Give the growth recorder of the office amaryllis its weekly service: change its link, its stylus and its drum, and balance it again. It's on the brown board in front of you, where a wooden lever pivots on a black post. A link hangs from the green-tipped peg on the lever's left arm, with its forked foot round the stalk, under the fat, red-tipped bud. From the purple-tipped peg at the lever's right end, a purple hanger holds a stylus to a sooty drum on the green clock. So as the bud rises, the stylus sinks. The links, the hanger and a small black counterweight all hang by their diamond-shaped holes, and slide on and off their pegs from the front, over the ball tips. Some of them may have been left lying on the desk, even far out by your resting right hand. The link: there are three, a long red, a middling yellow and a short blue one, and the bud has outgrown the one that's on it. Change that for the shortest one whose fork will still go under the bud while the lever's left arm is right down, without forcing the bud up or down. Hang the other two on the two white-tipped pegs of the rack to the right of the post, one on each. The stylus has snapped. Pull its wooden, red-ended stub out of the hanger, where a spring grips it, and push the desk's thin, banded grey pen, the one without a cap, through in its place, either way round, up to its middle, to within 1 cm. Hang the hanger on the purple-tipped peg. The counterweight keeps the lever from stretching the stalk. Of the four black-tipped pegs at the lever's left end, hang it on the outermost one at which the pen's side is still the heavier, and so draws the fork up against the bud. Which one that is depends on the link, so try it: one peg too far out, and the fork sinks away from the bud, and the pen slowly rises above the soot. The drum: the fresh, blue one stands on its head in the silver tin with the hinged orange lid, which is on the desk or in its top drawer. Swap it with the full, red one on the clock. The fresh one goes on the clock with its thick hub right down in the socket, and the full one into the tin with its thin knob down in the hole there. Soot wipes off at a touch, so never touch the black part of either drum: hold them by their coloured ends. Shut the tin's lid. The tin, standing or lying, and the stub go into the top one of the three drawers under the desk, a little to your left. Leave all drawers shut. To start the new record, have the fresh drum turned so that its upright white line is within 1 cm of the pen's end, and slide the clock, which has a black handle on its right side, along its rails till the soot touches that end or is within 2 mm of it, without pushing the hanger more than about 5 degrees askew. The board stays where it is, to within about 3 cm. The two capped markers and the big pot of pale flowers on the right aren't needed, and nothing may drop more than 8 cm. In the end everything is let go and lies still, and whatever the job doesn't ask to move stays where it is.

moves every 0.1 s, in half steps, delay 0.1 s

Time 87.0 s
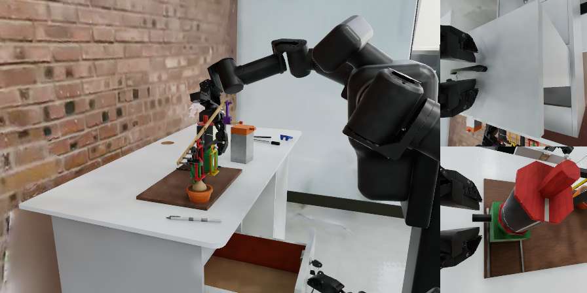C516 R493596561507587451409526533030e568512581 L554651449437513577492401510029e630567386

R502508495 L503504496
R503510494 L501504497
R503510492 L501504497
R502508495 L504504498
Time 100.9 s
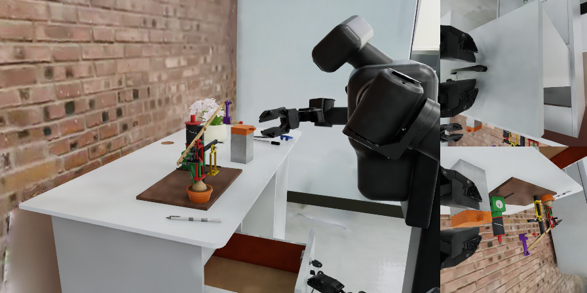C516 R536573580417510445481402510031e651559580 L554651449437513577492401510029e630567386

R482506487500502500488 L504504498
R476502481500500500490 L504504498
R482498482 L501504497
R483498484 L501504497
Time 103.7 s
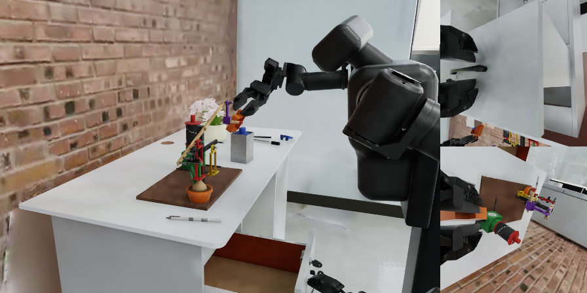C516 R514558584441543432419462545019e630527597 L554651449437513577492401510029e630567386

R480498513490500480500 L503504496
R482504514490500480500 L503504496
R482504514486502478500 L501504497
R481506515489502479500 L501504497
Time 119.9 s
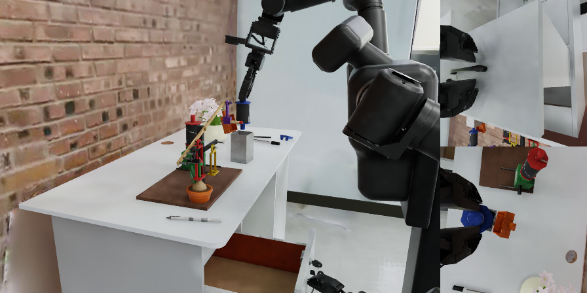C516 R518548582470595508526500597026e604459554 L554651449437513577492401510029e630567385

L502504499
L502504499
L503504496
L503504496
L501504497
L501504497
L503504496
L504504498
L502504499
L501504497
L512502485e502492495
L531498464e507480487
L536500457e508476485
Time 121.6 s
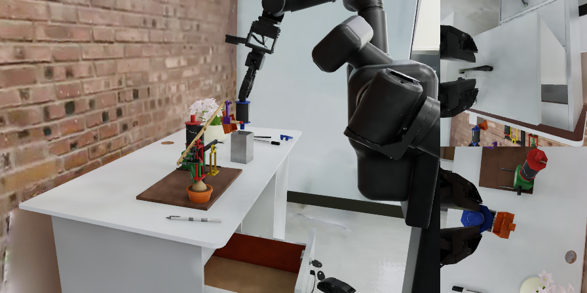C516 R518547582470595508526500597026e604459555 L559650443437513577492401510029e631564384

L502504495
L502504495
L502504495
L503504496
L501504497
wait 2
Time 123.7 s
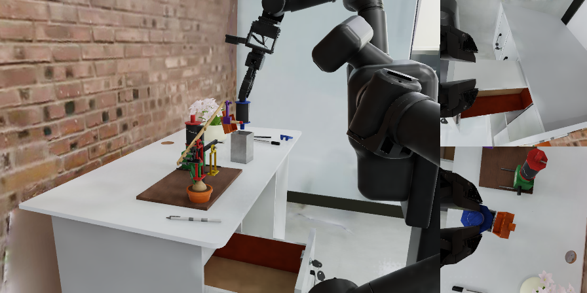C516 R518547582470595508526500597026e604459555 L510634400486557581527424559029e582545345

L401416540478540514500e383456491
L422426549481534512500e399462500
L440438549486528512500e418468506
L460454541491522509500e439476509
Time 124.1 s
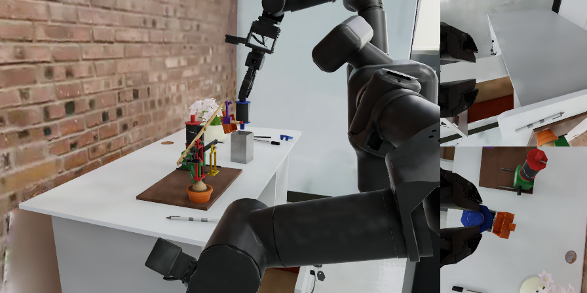C516 R518547582470595508526500597026e604459555 L493619408499567574548436560029e562538343

L480474526496514505500e465486507
L495492512e486496503
hold
hold
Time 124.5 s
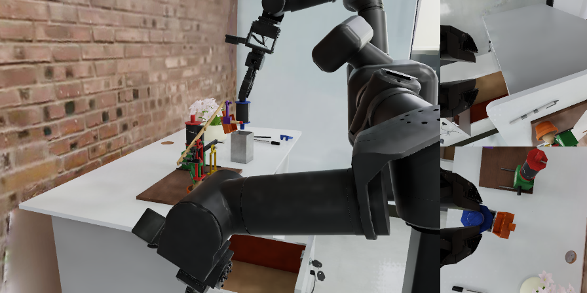C516 R518547582470595508526500597026e604459555 L490616412502569572553438558029e555535344

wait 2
L497498504498500501500e496498502
L480492513496504505500e482494505
L454482528493508513500e461486511
L426472545491510518500e442478519
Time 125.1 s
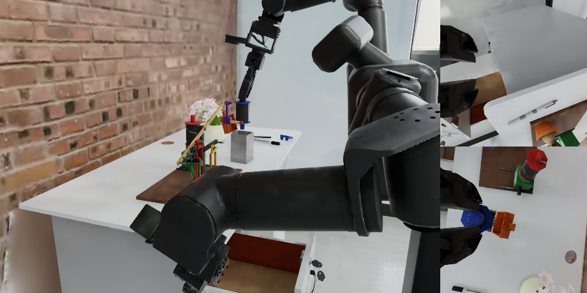C516 R518547582470595508526500597026e604459555 L486615414501571570557442558029e550533346

L411462564489512522500e424474528
L403452586489514526500e414470538
L400440615491516530500e407466550
L403430640492518533500e402462564
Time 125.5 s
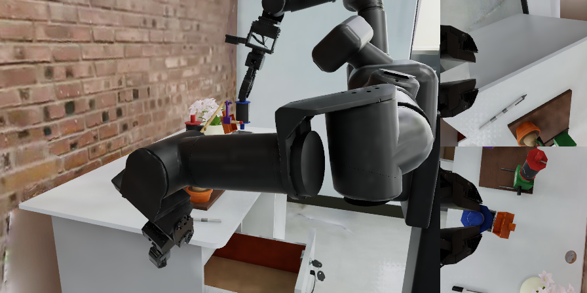C516 R518547582470595508526500597026e604459555 L466606432494576564571458556029e534527354

L410416666493520535500e402458580
L427410686497520533500e405460594
L450404708501520533500e412462604
L480406718505520531500e424464614
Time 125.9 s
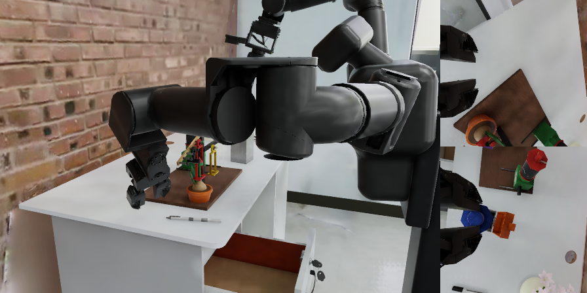C516 R518547582470595508526500597026e604459555 L450588469483576563586480547029e515520372

L507406724508520528500e435466619
L533410717507518523500e448470621
L555414706510516520500e461474621
L570424689510516515500e473480613
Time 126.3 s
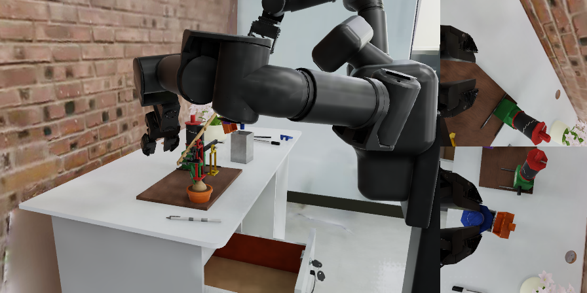C516 R518547582470595508526500597026e604459555 L455569514478568570594495535029e504513396

L578436664508514512500e484484605
L579446639509512509500e492486590
L573458611508510507500e496490572
L554470578506506503500e500494552
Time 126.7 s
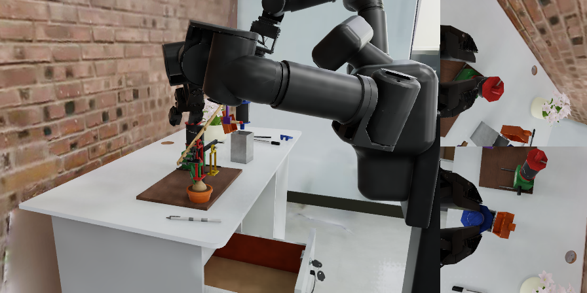C516 R518547582470595508526500597026e604459555 L471558543479563575596500526029e501510414

L535480545e500498531
L510492515e501500511
hold
hold
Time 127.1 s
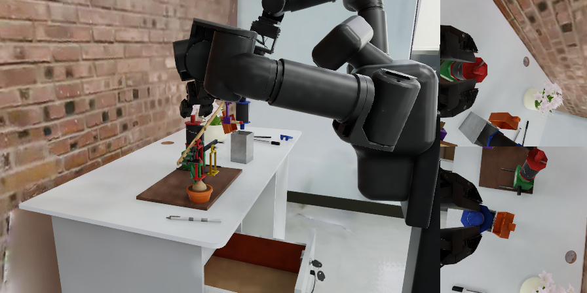C516 R518547582470595508526500597026e604459555 L475555549480562576597500525029e501509420

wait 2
L498504505
L497508508
L499508512
L497508511
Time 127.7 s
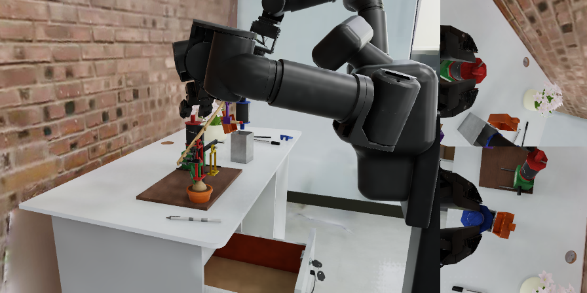C516 R518547582470595508526500597026e604459555 L475556550480562576597500525029e501510421

L498506510
L497506508
L497506508
L499506507
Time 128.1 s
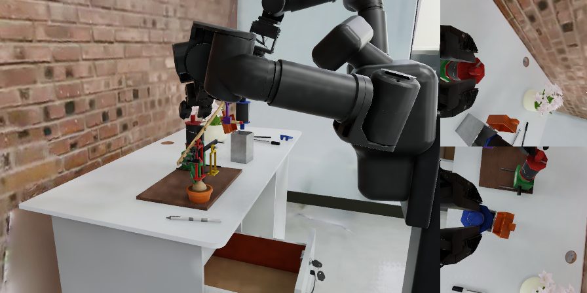C516 R518547582470595508526500597026e604459555 L474557552480562576597500525029e501510423

L499506507
L499506507
L498508505
L499508507
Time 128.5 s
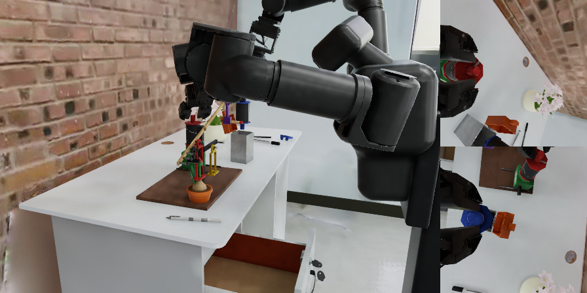C516 R518547582470595508526500597026e604459555 L474558553480562576597500525029e501511424

L497508508
L497506508
L499506507
L500506504
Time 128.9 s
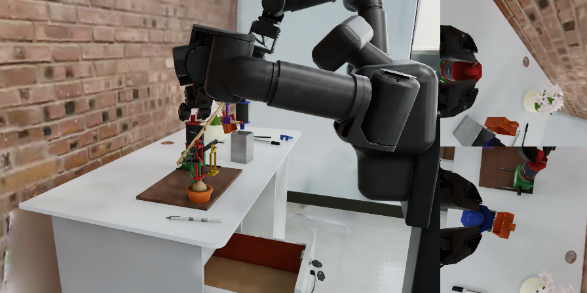C516 R518547582470595508526500597026e604459555 L474559554480562576597500525029e501511425

L499504503500500500471
L498502501500500500471
L500500500501500502479
L500500500501500502485
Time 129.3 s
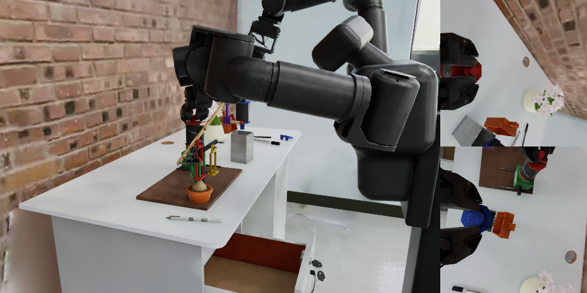C516 R518547582470595508526500597026e604459555 L473560554480561576597500525016e501511426

L500502500500500500485
L500500500500500500485
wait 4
L500488500
L500476500
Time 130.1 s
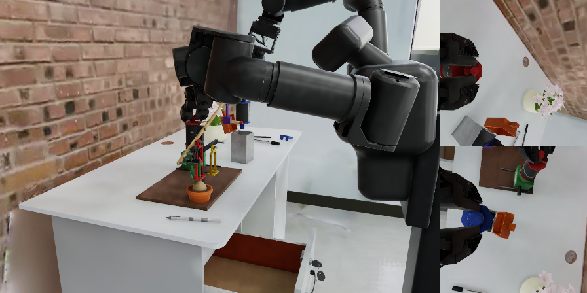C516 R518547582470595508526500597026e604459555 L474560554480562576597500525016e501511425

L499468503
L499466503
L501466502
L501466502
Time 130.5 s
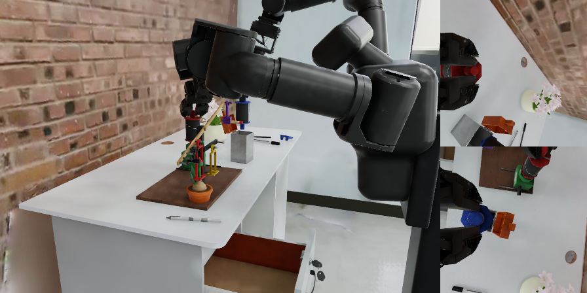C516 R518547582470595508526500597026e604459555 L473554554480562576597500525016e502508426

L502478504
L501490502
hold
hold
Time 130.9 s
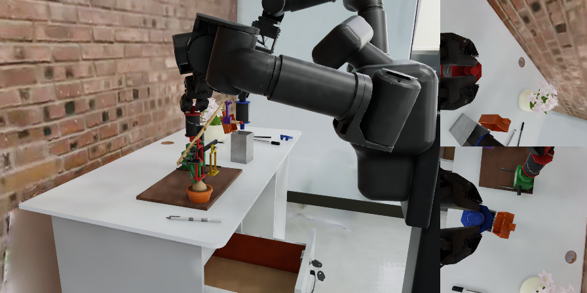C516 R518547582470595508526500597026e604459555 L474552554480561576597500525016e502506425

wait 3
L495496496501504502490e502494495
L484494481502510508490e504480478
L470496459499516516490e507466458
L470500437497522520490e512456444
L476504427496524518490e515456438
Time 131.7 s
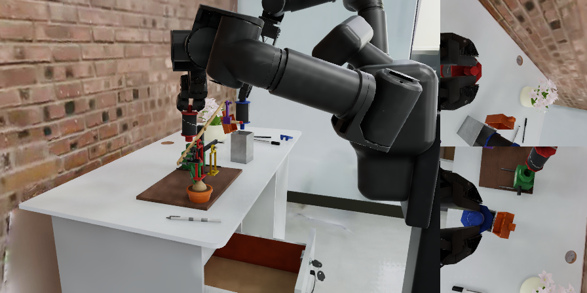C516 R518547582470595508526500597026e604459555 L470550548485559579599508513016e503502419

L485508427494522514490e516464444
L491510448495516507490e512478462
L494506476497506504490e506490486
L499504494
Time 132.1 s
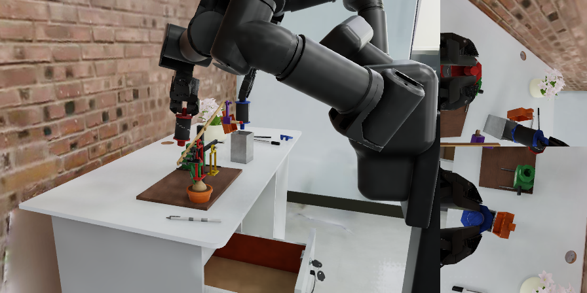C516 R518547582470595508526500597026e604459555 L468551537491561579599514501016e506496411

hold
hold
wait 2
L493514499500502496490e497506504
L481542498499506489490e491520514
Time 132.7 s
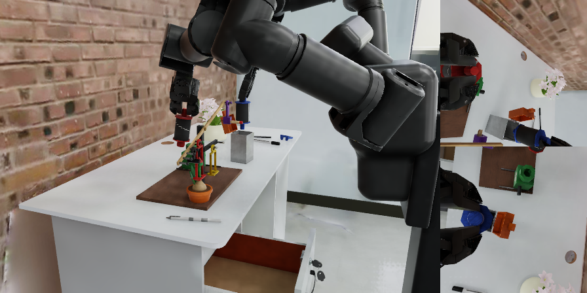C516 R518547582470595508526500597026e604459555 L469551538492560579599514500016e505497412

L465580493499508485490e482538523
L462606484499510480490e480550526
L467604476496512484490e483550524
L478574480495508491490e489534517
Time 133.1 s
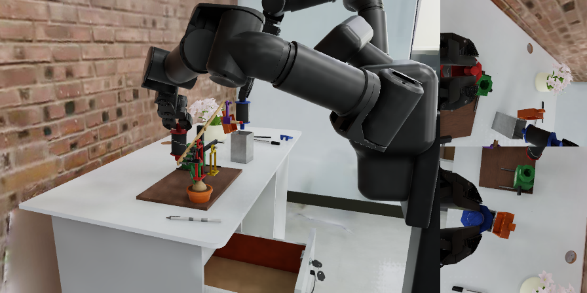C516 R518547582470595508526500597026e604459555 L462568535506561579600502491016e503503415

L492532493e496516509
L500508500
hold
hold
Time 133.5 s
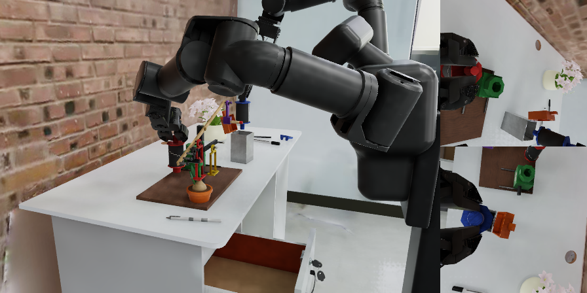C516 R518547582470595508526500597026e604459555 L461572534507562578600500490016e502506416

hold
L500504500
L500508500
L500510500
L498510501
L498510501
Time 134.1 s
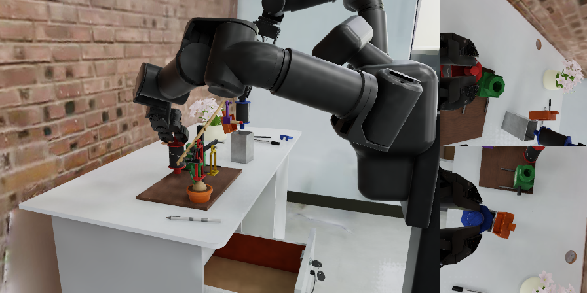C516 R518547582470595508526500597026e604459555 L462574534508562578599500490016e501507416

L497510499
L497512499
L497512499
L499508498
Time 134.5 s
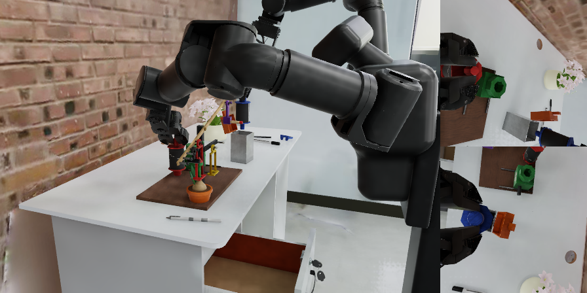C516 R518547582470595508526500597026e604459555 L462575534508562578599500490016e501508417

L499504498500500500514
L499504498500500500514
L499504498500500500512
L499504498499500498506
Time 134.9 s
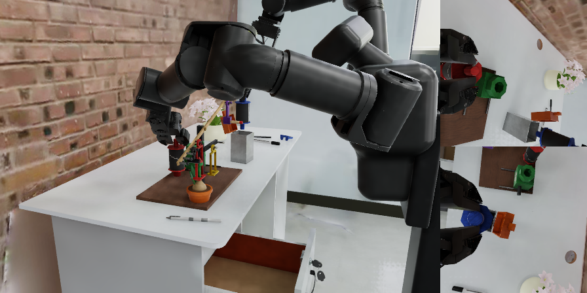C516 R518547582470595508526500597026e604459555 L461576534508561579599501490027e501508417

hold
hold
hold
hold
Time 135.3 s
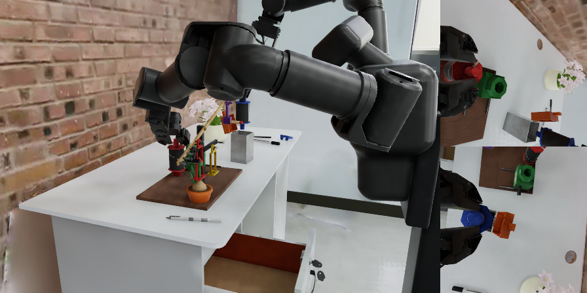C516 R518547582470595508526500597026e604459555 L461576534508562578599500490028e501508417

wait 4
L500484500e502492499
L500456500e507476496
L499442503e509472495
L498460505e505482497
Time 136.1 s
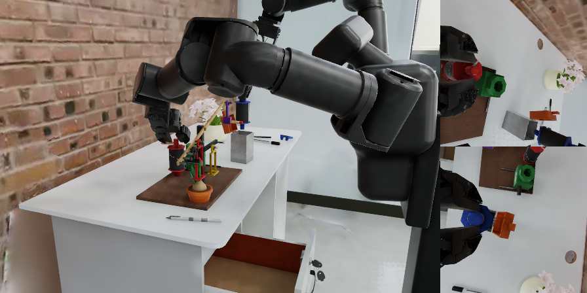C516 R518547582470595508526500597026e604459555 L461570534508562578600499490028e502506417

L499486503
hold
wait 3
L507490501504500495500e499502494
L523462506516504478500e495514487
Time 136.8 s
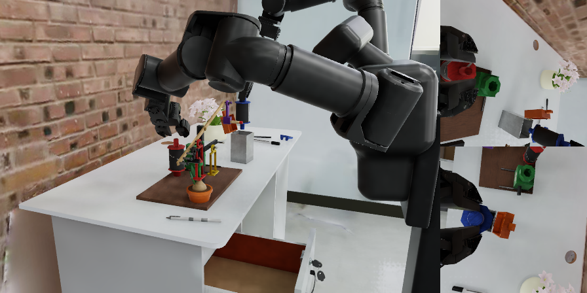C516 R518547582470595508526500597026e604459555 L462568534509561579600499490028e502506415

L542418507530508458500e493530477
L540372499544510441500e491542469
L529330478557514437500e491548462
L508308446565516439500e494550458
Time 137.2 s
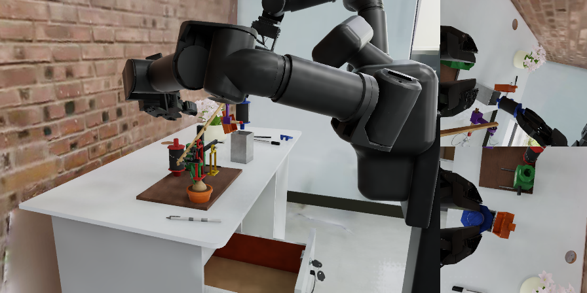C516 R518547582470595508526500597026e604459555 L472543533535526590590466475028e501512410

L487306414569516446500e499548458
L472324393566514457500e500542462
L466366396551510469500e501534468
L475420430534504483500e502522478
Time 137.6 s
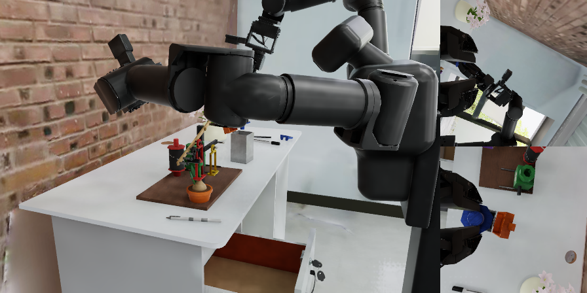C516 R518547582470595508526500597026e604459555 L469506513546472584572457446028e500519403

L487470471514500493500e502510490
L497498495
hold
hold
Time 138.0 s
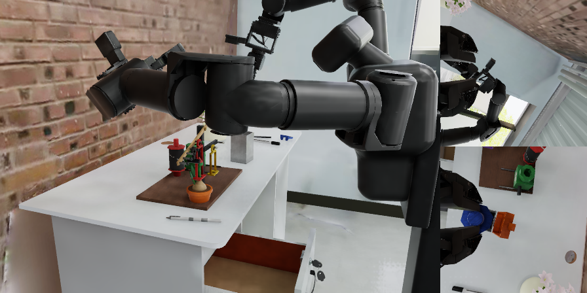C516 R518547582470595508526500597026e606459556 L467503510545465582571458443028e501521401

hold
R500496500497498504490e510502506
R500486496492496511490e532508522
R498472488486492521490e561516540
R493456477482488530490e584528553
R488442463479484538490e597544562
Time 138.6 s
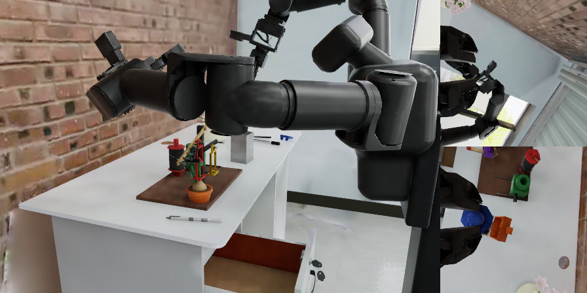C516 R517542580457590497520512597026e616464563 L467503510545465582571458443028e501521401

R485430449478478545490e602560567
R485422436477474548490e595576566
R486416426480470549490e580584562
R490416424484470547490e560586555
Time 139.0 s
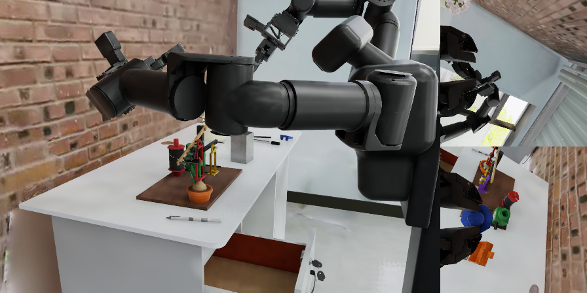C516 R514527568433569474495530595026e633477576 L467503510545465582571458444028e501521401

R496422428487474540490e542580546
R501436441491478531490e524562533
R501458463497486520490e510536520
R501482484499494507490e504514507
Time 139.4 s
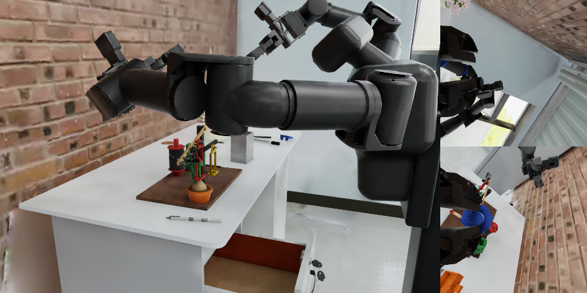C516 R514514557424551459474533591026e640490584 L467503510545465582571458443028e501521401

R500496496
hold
hold
hold
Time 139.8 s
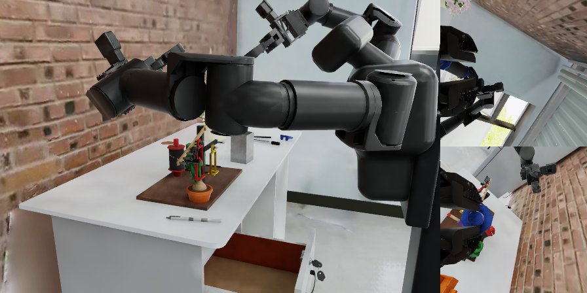C516 R514514556424550459473533590026e640492585 L467503510545465582571458443028e501521401

R496502497498500501490e499506503
R488502490491498505490e495518512
R477504478481498507490e490538523
R471508466472496510490e485556532
R464508456464496514490e481574537
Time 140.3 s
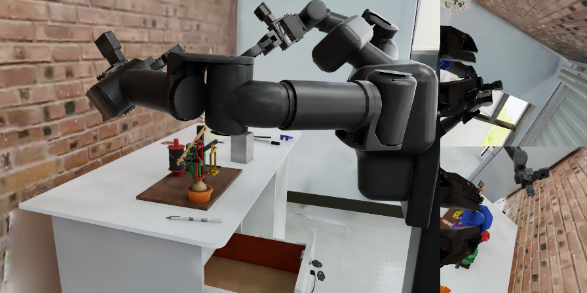C516 R509513553422540452469542585026e638499589 L467503510545465582571458443028e501521401

R459506451455498514490e475590538
R459502447448498513490e469604536
R459496447443500511490e464618530
R461492450438502510490e460628518
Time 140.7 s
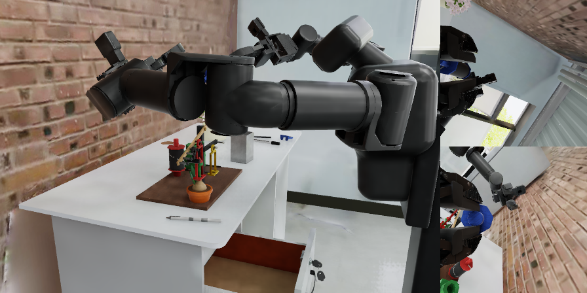C516 R500512543419512442463566565026e633516595 L467503510545465582571458443028e501521401

R465488459432504508490e463636506
R469496462431504502490e450668494
R466490464419504499490e434720480
R461496464407506494490e419776461
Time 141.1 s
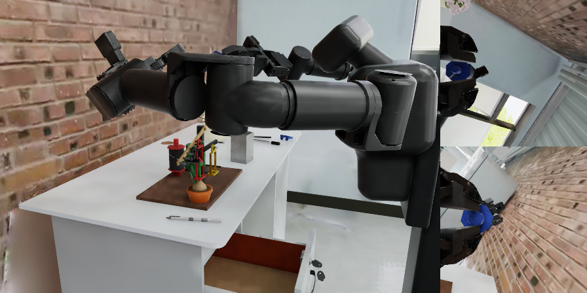C516 R495508538418487445461584538026e629523597 L467503510545465582571458443028e501521401

R459506465400504489490e406828436
R463514467396504482490e401874409
R467522470397502479490e404910379
R473528474402500476490e408938352
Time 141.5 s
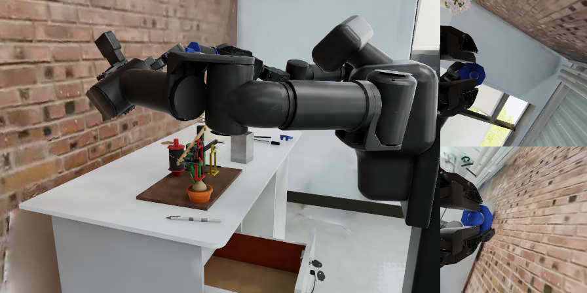C516 R490507533417470453465594503026e622525598 L467503510545465582571458443028e501521401

R476528481404500475490e416952325
R481526494406500474490e429954305
R489522517410504474490e446942291
R500518536418506477490e472908289 L514504511
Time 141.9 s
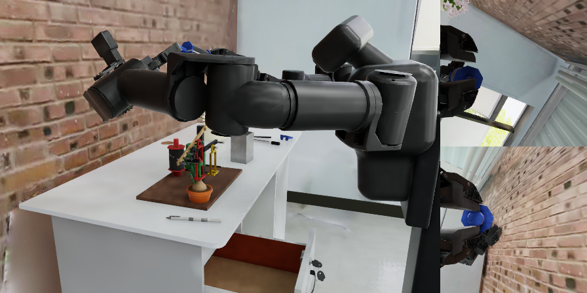C516 R487511521417468454473595482026e614534598 L463501507542464583573459445030e501522401

R500500500500500500490 L529510521496508502500
R500500500500500500490 L521508514496506502500
R500496478 L533514524495508503500
R501500479 L518506513
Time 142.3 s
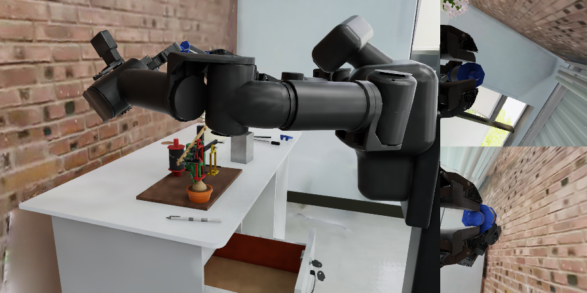C516 R485510523415468457473595483026e612537598 L467502510545465582571458444030e501521401

R504498487
R504498491
R504498491
R504498491 L500500500505504502500
R504498491 L501500497513506504500
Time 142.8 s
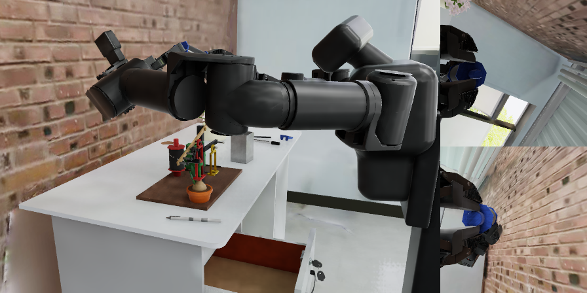C516 R485510522416468457473595482026e611538598 L467502509546464581571460442030e500522403

R503500494 L499502498519508506506
R502500495 L498502496522508507506
L498502496522508509509
L498500496524510508506
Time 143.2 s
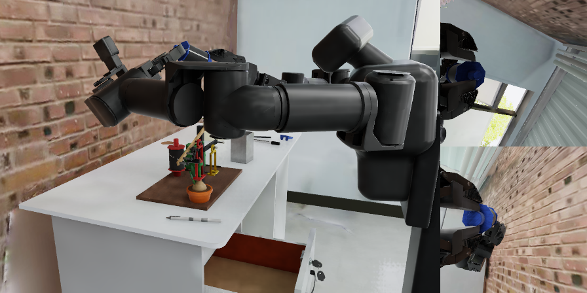C516 R486510521416468456473595482026e611538598 L468502508553456572569474433035e499525409

L499500498522508507507
L499502498516506505505
L496500497508502503500
hold
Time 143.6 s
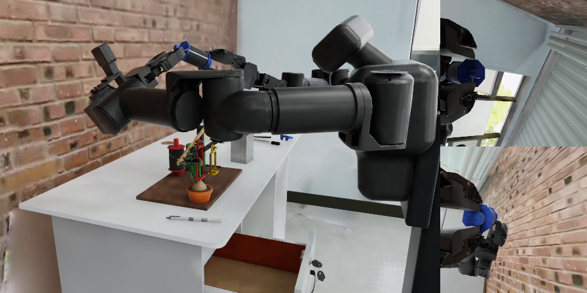C516 R486510521416468456473595482026e611538598 L468502508559450564566484427041e499528417

hold
hold
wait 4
L505496497502500499488
L512490494504500498488
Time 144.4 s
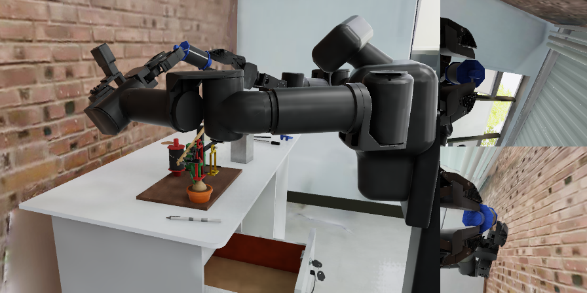C516 R486510521416468456473595482026e611538598 L468502508558450564567485427040e499528417

L515488499502500499490
L513490507500500500495
L508494507500502500469
L504494500501502502470
